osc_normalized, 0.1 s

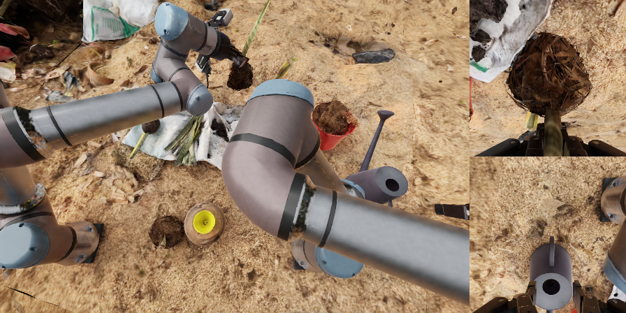R 110 -674 320, 22 -1 -98, 3 100 0, 46. L 635 -175 295, 42 -61 -67, 84 55 3, 19. Camera 46 -163 788, 38 2 -93, 2 -100 -1

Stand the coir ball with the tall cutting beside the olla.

[0.000, 0.000, 0.000, 0.000, 0.000, 0.000, -0.04, -0.178, 0.038, 0.001, 0.002, 0.000, -0.065, 1.00]
